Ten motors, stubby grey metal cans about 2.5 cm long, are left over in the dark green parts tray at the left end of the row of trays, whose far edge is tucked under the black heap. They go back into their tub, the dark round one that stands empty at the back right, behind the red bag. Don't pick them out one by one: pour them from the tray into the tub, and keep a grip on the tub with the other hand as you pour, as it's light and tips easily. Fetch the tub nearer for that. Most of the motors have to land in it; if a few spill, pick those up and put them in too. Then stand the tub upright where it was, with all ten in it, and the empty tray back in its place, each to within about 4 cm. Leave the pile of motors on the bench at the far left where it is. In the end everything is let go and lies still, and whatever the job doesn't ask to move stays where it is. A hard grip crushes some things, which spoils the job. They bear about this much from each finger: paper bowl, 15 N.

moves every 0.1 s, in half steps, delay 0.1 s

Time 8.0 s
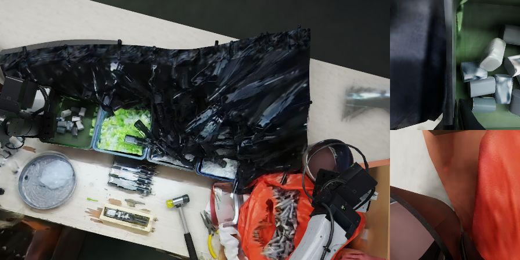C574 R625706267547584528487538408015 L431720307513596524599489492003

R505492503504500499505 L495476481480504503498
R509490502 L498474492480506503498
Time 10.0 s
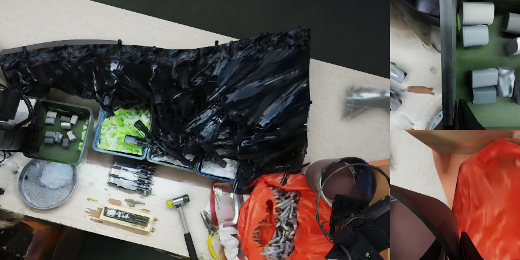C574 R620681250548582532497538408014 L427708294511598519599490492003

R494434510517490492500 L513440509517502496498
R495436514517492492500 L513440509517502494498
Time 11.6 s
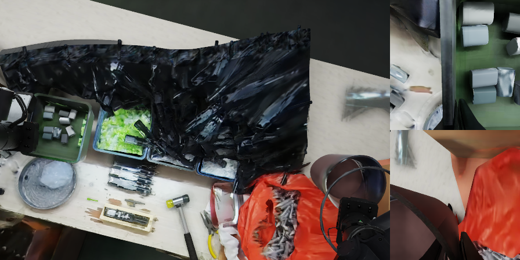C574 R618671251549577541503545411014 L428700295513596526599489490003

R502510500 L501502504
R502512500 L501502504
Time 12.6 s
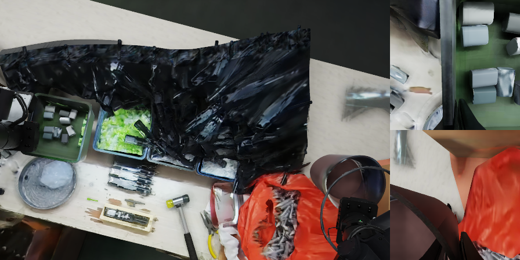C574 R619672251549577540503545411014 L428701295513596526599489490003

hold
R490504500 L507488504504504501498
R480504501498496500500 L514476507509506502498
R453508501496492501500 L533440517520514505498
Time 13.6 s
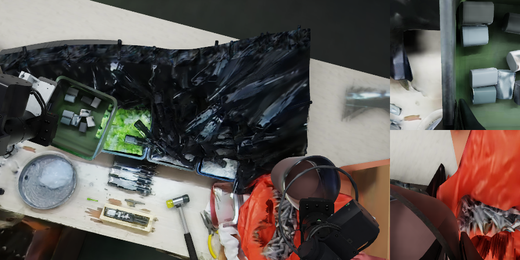C574 R595678252539583541514538409014 L445681303519588544594497466003

R360488499492474494500 L548344528550528513498
R362490498492474494500 L548352528549528515498
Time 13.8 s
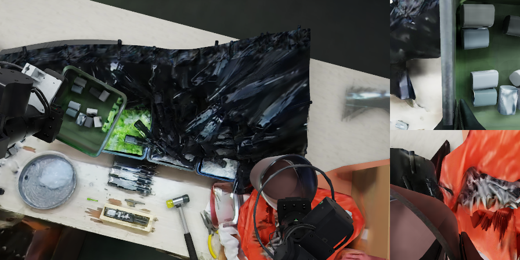C574 R583679253535584542521536409014 L451669305522581554591503458003

R363490496492476494500 L553362530547530515498
R367490495495478495500 L550394521543524516498
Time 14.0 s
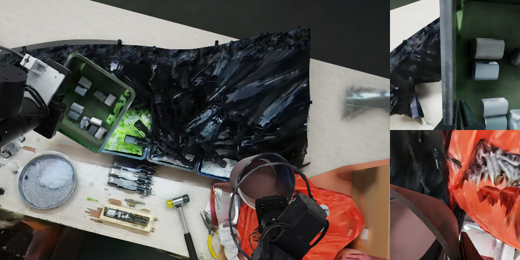C574 R571679253531585542529534411014 L456654307527573563586511450003

R373490494495480495500 L544416510543518514498
R377488495498482499500 L535430490544508510498
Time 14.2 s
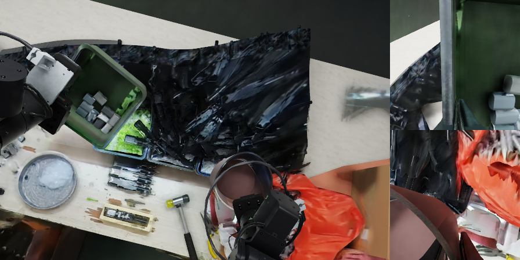C574 R559680254528586543537531413014 L462646309532566568581519445003

R379488494500482498500 L524430472547500507498
R384486495502484500500 L508432449543494506498
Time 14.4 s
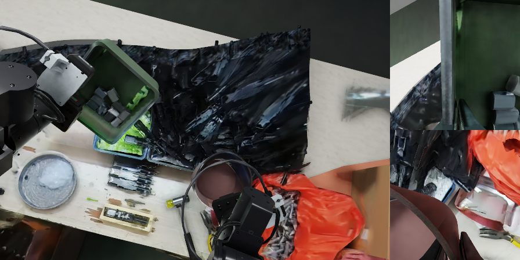C574 R548680255524587543543530415014 L468643310534557575578526444003

R388486494502484501500 L499414443544490502498
R394488495502486501500 L487416454537488499498
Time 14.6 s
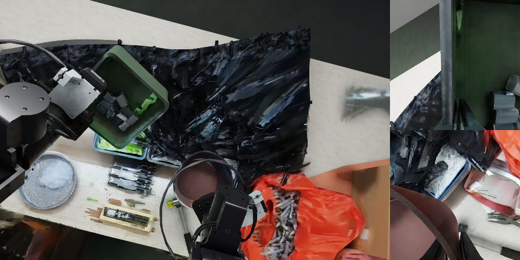C574 R538680255520587544549530418014 L472640306536549579577533445003

R396490494500488502500 L477434464529488499498
R404488496500490502500 L469458481516486500498
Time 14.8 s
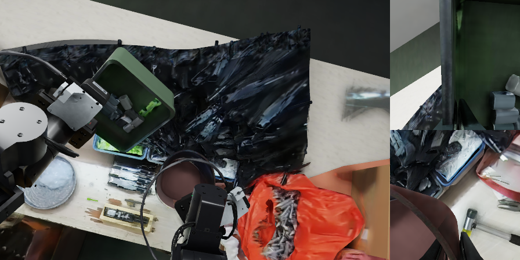C574 R529679256516588545554530421014 L474635303536541584577537448003

R414486500502490501500 L469474489510488500498
R428480509504494501500 L469474491508488498498
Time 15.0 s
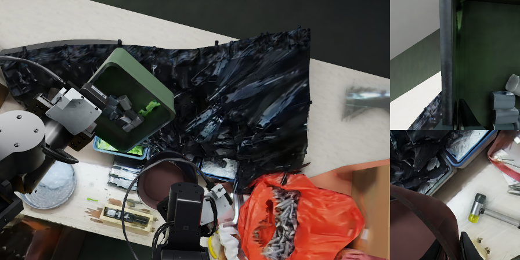C574 R520680256513589544558529424014 L474634302535539585577539450003

R436478517506494501500 L473472490508490498498
R444476526506496501500 L472466488507490496498
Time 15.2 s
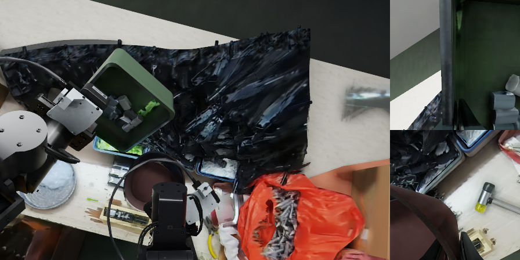C574 R514680256510589544560530426014 L474635302535539585577540450003

R447480527504496499500 L472466488507490496498
R449482527504496499500 L477468489507492496498
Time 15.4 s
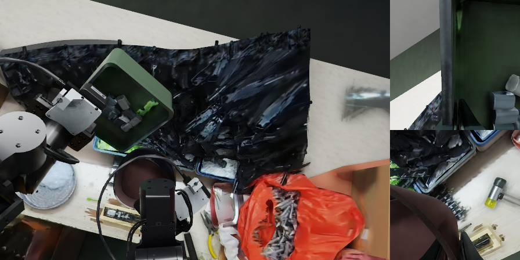C574 R509679258508589545562530428014 L473634302533539586578540452003

R449482527504496499500 L484476494505494497498
R456482523 L493492498
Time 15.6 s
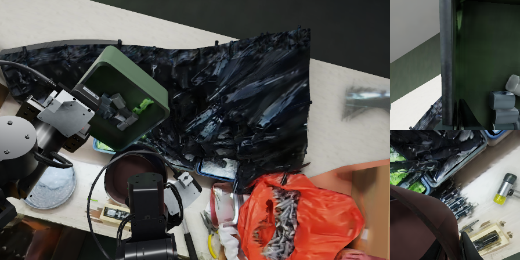C574 R504679261507589544564530429014 L471631301532536588579541454003

R463482519504498499500 L500506502
R475482514 L503510503
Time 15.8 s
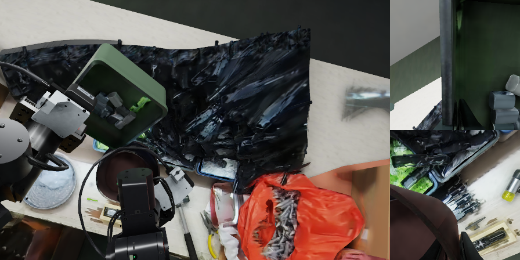C574 R501678262505590544565530430014 L470629301531535588580541456003

R482484511 L504508501
R489486507 L505508503
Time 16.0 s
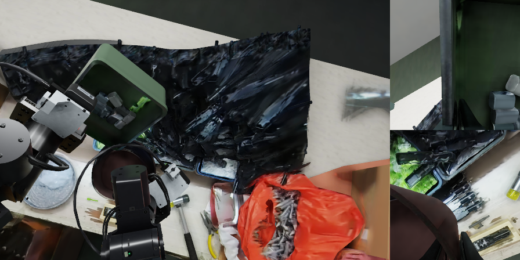C574 R499678263505590544565531431014 L470629301531535588580541456003

R493486504 L505508503
R497486503 L502506501
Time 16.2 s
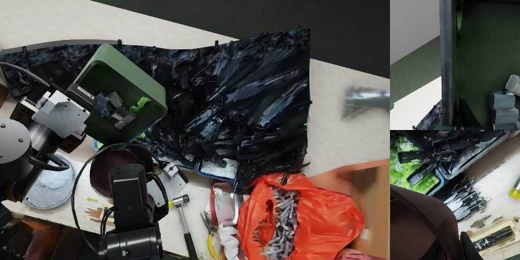C574 R498678264505590544566531431014 L470629301531535588580541456003

R497486503 L504508501
R497488503 L503506503
R497488503 L502506501
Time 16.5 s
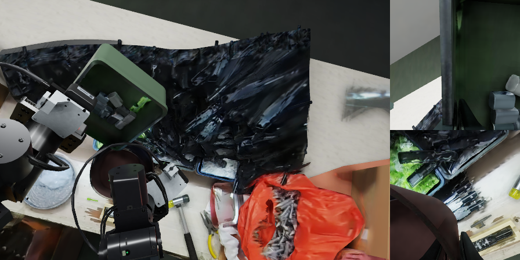C574 R498678264505590544565531431014 L470629301531535588580541456003

R497488503 L502506501
R499492502 L503506503
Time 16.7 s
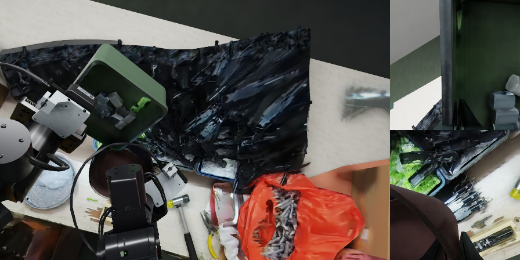C574 R498677264506589545565531431014 L470629301531535588580541456003

R500494500 L503506503
L502506501
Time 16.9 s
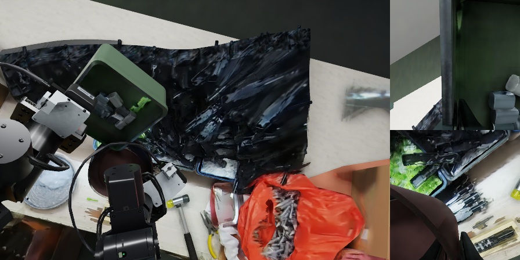C574 R498676264506589546565531431014 L470629301531535588580541456003

L502506501
L502506501
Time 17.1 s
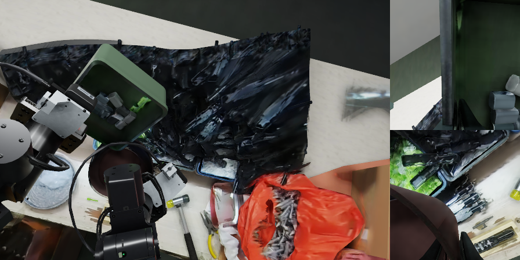C574 R498676264507589546565531430014 L470629301531535588580541456003

L502506501
L502506501
L502506501
L502506501
L502506501
L500504502
hold
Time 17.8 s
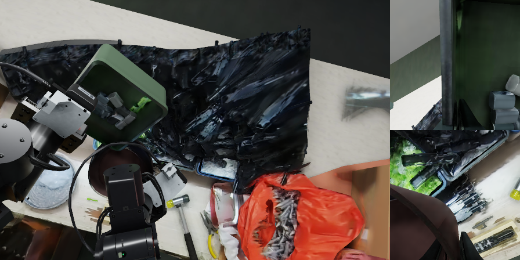C574 R498676264507589546565531430014 L470630301531535588580541456003

hold
hold
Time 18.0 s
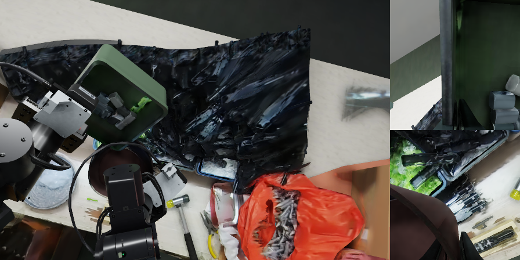C574 R498676264507589546565531430014 L470630301531536588580541455003

hold
L500500498502500500498
L499500496506500501498
L499502486514500499498
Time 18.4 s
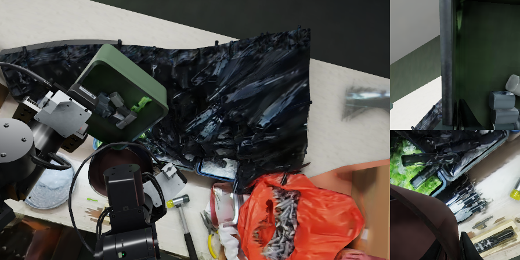C574 R498676264507589546565531430014 L471631301531535588580541456003

L496496476524502498498
L487480464529500499498
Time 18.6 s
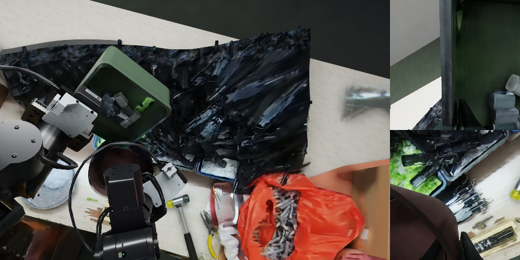C574 R498676264507589546565531430014 L472635302532532589580541456003

L479458458534498498498
L475452457535496500498
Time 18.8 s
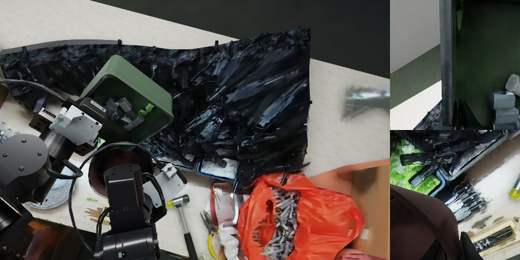C574 R498677264507589545565530430014 L473637300534526591580543458003

L476458459533496500498
L477466464532496503498
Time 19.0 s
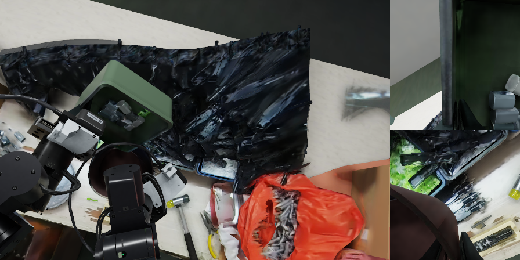C574 R498677264507589545565530430014 L473636298534517592581545462003

L476466467531496501498
L477468466527496502498
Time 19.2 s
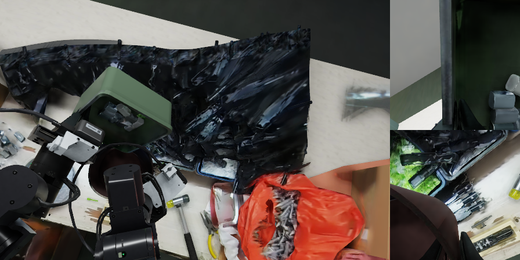C574 R498677264507589545565530430014 L473636296534509593581547465003

L478470468525496502498
L478472470523496503498
